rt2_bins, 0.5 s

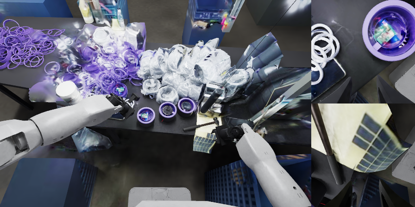R 445 -300 93, 20 25 -95, -93 -25 -26, 35. L 570 199 150, 24 -24 -94, -71 -71 -1, 33. Base. Head 0 60. Camera 160 59 977, 50 -1 -87, 1 -100 2

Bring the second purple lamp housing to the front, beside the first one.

0 128 128 128 128 128 128 152 128 126 129 126 128 129 159 128 128 128 128 128
